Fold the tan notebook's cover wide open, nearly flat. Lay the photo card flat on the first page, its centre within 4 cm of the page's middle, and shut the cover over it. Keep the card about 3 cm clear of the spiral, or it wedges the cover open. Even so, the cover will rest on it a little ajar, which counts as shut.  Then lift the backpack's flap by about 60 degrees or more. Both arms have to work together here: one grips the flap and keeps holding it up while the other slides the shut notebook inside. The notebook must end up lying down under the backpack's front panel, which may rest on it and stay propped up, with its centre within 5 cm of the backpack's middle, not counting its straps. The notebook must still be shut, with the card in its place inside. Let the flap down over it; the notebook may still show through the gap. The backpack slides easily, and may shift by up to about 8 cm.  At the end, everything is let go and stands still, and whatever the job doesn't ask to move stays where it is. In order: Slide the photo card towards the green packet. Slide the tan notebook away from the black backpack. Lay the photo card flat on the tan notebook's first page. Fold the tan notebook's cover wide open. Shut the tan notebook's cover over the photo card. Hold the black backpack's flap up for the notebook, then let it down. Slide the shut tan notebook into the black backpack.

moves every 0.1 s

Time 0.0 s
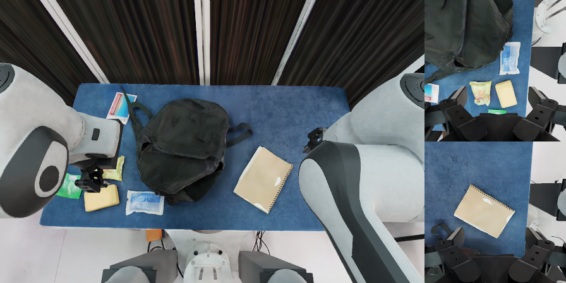C568 R563641288499600499498499400085e562554170 L440639290501600500498500400085e436554173

R500500500500500500490 L495507511500493500460
R500500500500500500490 L489515522500486501460
R499508503500496500492 L486520531500484501460
R498516506500491500500 L487519530500484501467
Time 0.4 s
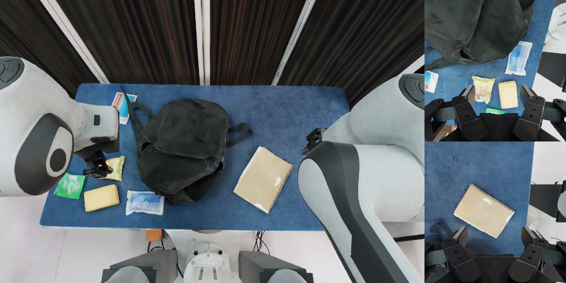C568 R562642288499600499503499400075e562554171 L436645299501600500518500402059e438550183

R498522508500489500500 L488515528501484501476
R499522508500489500500 L487517527501484501486
R499519508501489500500 L488519528501484501494
R498519508501490500500 L488518528500485501500
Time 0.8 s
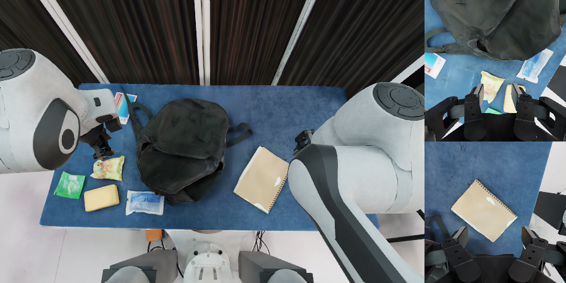C568 R562651291499600499519500402075e564551177 L431652310500600501541501409040e439547197

R498520508500490500500 L488516528500485501500
R499520508500489500500 L487517528500484501500
R499520509500489500500 L487518528501484501500
R498520508501490499500 L487518528501484501500
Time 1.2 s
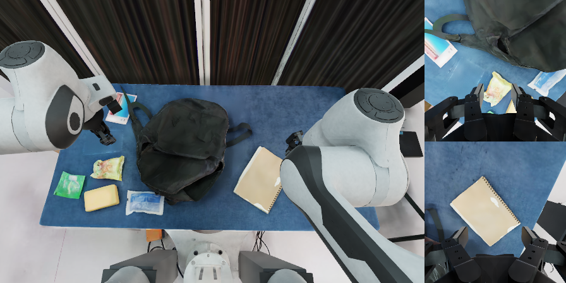C568 R561659294499600499534499406075e565549185 L426659321499600502561502421040e438546212

R498520507501490499500 L487517528500484501500
R498520508501489500500 L487518528500484501500
R499520508500489500500 L487518529500484501500
R499520509500490500500 L487518528500484501500
